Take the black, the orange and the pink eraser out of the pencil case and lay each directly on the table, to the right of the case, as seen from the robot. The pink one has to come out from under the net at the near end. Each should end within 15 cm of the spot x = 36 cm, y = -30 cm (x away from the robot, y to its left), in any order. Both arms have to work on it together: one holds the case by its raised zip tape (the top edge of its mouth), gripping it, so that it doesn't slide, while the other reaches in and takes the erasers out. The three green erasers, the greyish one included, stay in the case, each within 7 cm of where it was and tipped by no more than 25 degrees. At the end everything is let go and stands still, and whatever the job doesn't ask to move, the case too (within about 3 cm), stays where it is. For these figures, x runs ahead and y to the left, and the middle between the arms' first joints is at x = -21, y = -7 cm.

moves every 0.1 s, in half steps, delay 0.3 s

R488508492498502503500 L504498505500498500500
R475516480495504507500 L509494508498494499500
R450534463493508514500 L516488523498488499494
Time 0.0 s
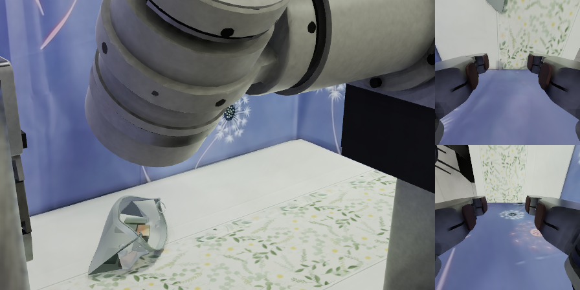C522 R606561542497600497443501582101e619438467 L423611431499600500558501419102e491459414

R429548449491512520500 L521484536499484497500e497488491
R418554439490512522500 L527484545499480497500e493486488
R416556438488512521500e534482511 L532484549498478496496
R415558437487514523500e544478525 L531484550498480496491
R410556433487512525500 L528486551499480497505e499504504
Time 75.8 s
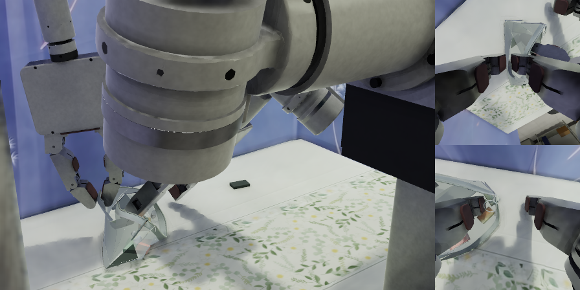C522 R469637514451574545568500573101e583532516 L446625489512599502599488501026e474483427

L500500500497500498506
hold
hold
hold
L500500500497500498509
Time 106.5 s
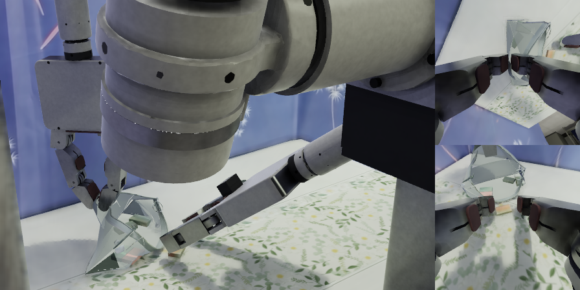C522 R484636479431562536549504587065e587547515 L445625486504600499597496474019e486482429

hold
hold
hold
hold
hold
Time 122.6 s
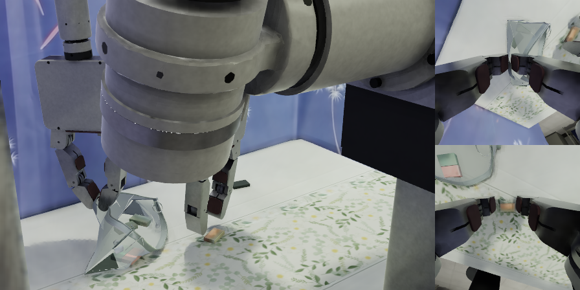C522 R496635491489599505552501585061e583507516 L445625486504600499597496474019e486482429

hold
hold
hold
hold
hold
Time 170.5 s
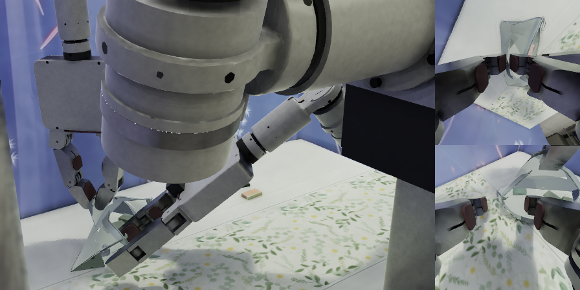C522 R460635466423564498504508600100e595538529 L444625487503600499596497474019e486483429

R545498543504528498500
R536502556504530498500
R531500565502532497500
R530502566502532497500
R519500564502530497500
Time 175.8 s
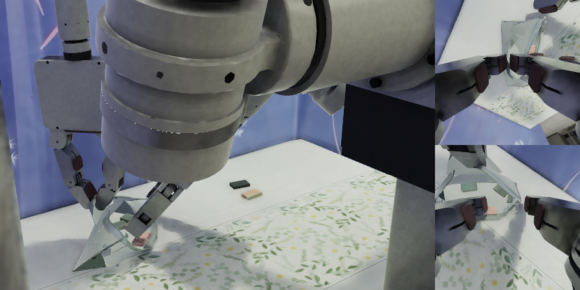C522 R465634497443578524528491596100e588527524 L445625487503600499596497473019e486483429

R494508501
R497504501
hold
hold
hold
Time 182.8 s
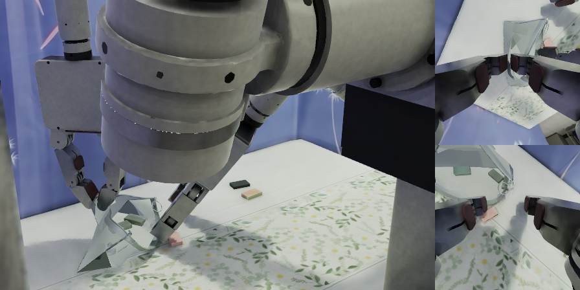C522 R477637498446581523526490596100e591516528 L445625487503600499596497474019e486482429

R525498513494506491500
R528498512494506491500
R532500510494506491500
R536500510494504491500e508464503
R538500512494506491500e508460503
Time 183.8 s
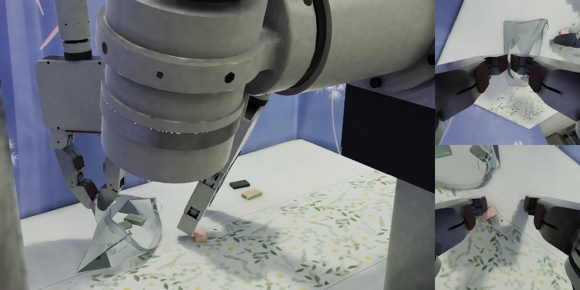C522 R492637504462591518533495594100e594506530 L445625487503600499596497474019e486482429

R513490509499500494500
R501482503498498496500
R498478489492498490500
R497478479489498485500e478474468
R490488462489500485481e463480451
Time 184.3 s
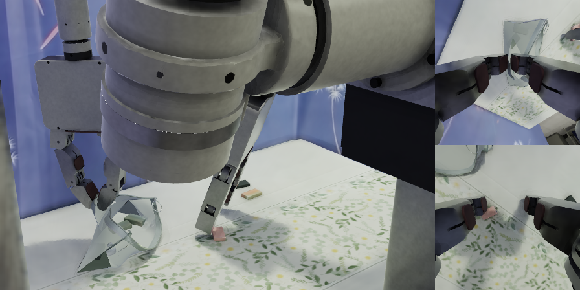C522 R500637504470594514534497594100e596501530 L445625487503600499596497474019e486482429

R483498457493500485481
R488506450495498487491
R488506453493498488486
R492504466496498492500e472494456
R494504477496500495495e482482463
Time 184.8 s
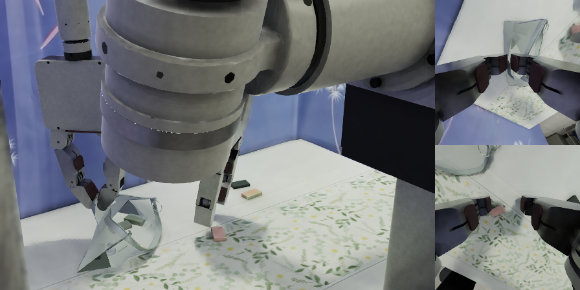C522 R498634498482598507533499594072e589498522 L445625487503600499596497474019e486482429

R496500495
R497500501500500500506
hold
hold
hold
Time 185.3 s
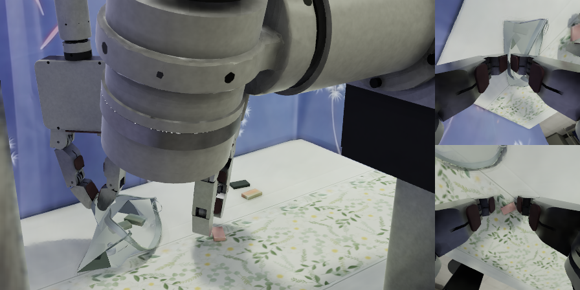C522 R497635491488599503532501595063e583499514 L445625487503600499596497474019e486482429

hold
hold
hold
hold
hold
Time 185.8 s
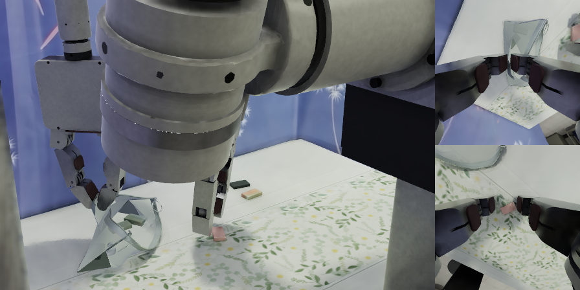C522 R497635491488599503532501595063e583499514 L445625487503600499596497474019e486482429

hold
hold
hold
hold
hold
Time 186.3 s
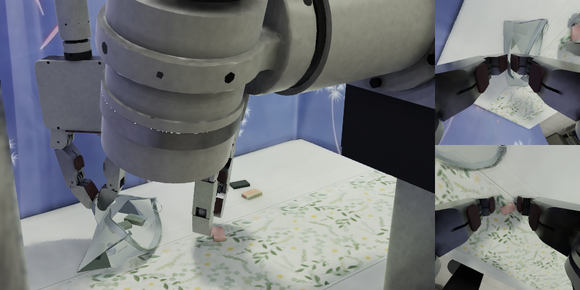C522 R497635491488599503532501595063e583499514 L445625487503600499596497474019e486482429

hold
hold
hold
hold
hold
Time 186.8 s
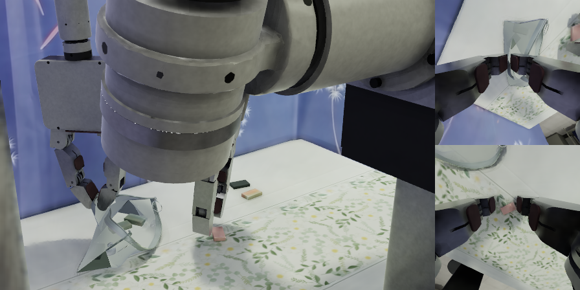C522 R497635491488599503532501595063e583499514 L445625487503600499596497474019e486482429

hold
hold
hold
hold
hold
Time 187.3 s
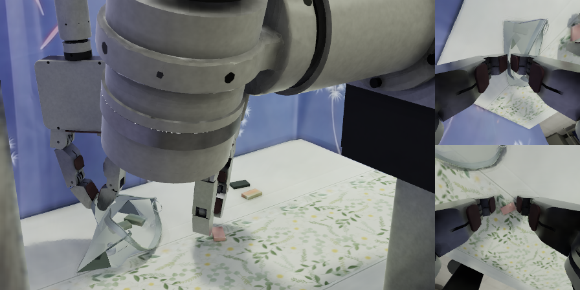C522 R497635491488599503532501595063e583499514 L445625487503600499596497474019e486482429

hold
hold
hold
hold
hold
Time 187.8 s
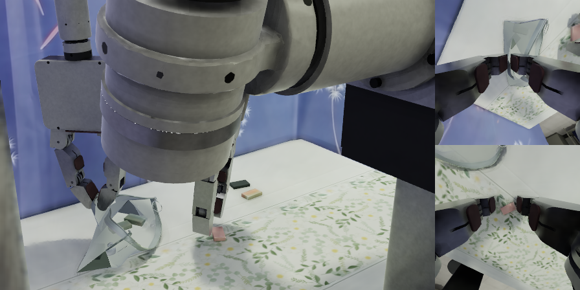C522 R497635491488599503532501595062e583499514 L445625487503600499596497474019e486482429

hold
hold
hold
hold
hold
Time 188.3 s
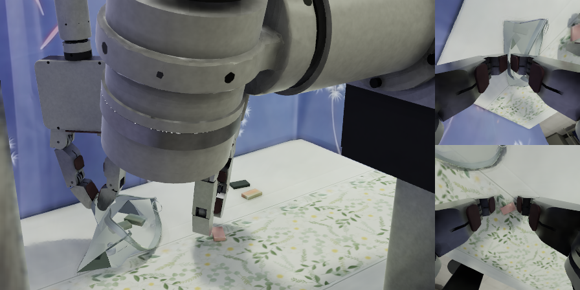C522 R497635491488599503532501595063e583499514 L445625487503600499596497474019e486482429

hold
hold
hold
hold
hold
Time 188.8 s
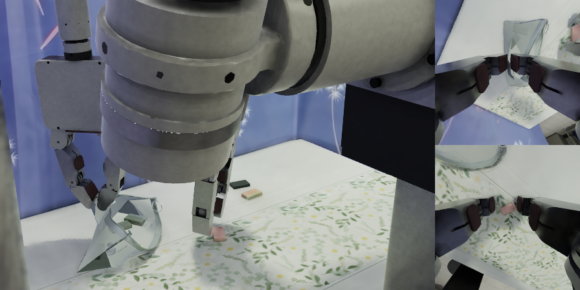C522 R497635491488599503532501595063e583499514 L445625487503600499596497474019e486482429

hold
hold
hold
hold
hold
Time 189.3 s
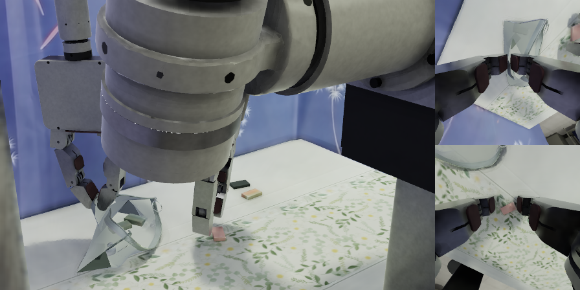C522 R497635491488599503532501595063e583499514 L445625487503600499596497474019e486482429

R504502498500484500500
R508506498500468500500
R512508501501464498500
R512508501499464497500e505498506
R511510498499464497496e504500505
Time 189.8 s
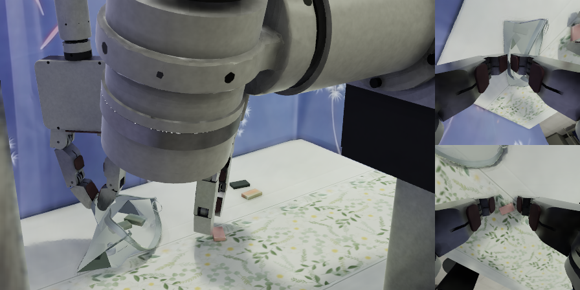C522 R497635492488599503524500597063e584500515 L445625487503600499596497474019e486482429

R511512502501464498495
R506518499500480500500
R503520499
R500514500
R500510500
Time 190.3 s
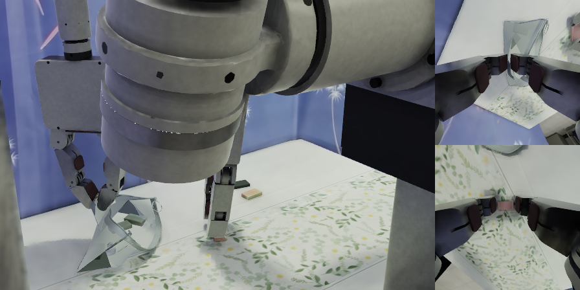C522 R500638492489599499491500600057e585501517 L445625487503600499596497474019e486482429

R500506500
hold
hold
hold
hold
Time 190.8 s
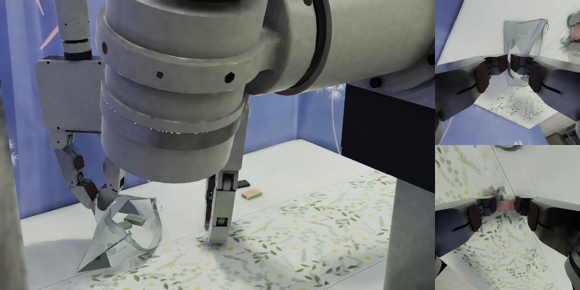C522 R500640492489599499490500599057e585503518 L445625487503600499596497474019e486482429

hold
hold
hold
hold
hold
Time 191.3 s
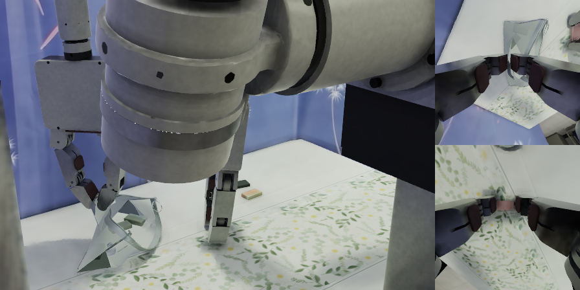C522 R500640492489599499490500599057e585503518 L445625487503600499596497474019e486482429

hold
hold
hold
hold
hold
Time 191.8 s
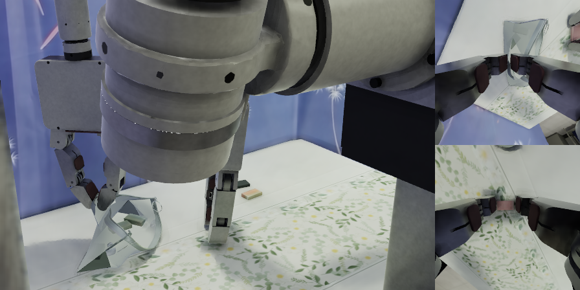C522 R500640492489599499490500600057e585503518 L445625487503600499596497474019e486482429

hold
hold
hold
hold
hold
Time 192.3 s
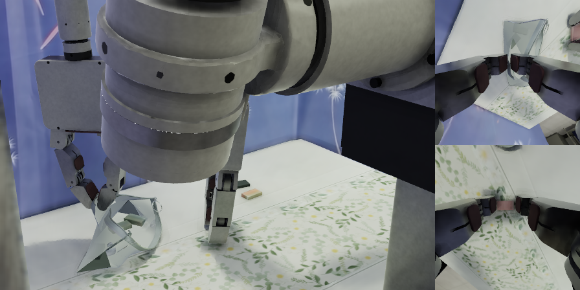C522 R500640492489599499490500600058e585503518 L445625487503600499596497474019e486482429

hold
hold
hold
hold
hold
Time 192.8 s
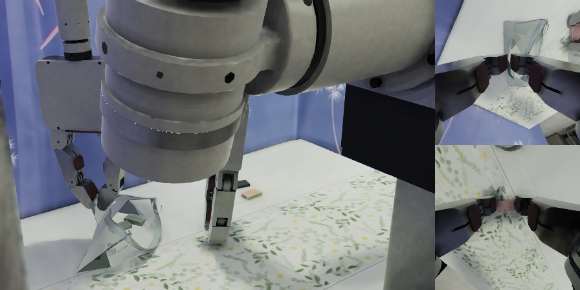C522 R500640492489599499490500600057e585503518 L445625487503600499596497474019e486482429

hold
hold
hold
hold
hold
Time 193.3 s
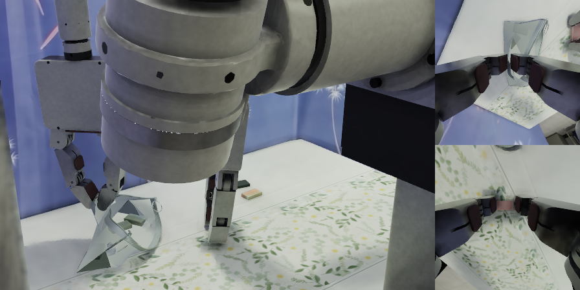C522 R500640492489599499490500600057e585503518 L445625487503600499596497474019e486482429

hold
hold
hold
hold
hold
